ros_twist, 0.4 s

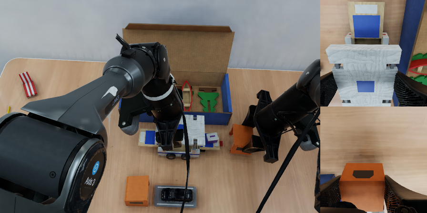R 300 -155 54, 1 32 -95, -100 3 0, 53. L 299 12 83, 2 -26 -96, 100 4 0, 74. Camera -30 23 655, 56 4 -83, 7 -100 0

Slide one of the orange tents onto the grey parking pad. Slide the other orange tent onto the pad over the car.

right_twist: {linear: {x: 0.000, y: 0.000, z: 0.000}, angular: {x: 0.00, y: 0.00, z: 0.00}}
right_gripper: {position: 0.012}
left_twist: {linear: {x: 0.002, y: -0.002, z: 0.000}, angular: {x: 0.00, y: 0.00, z: 0.00}}
left_gripper: {position: 0.033}
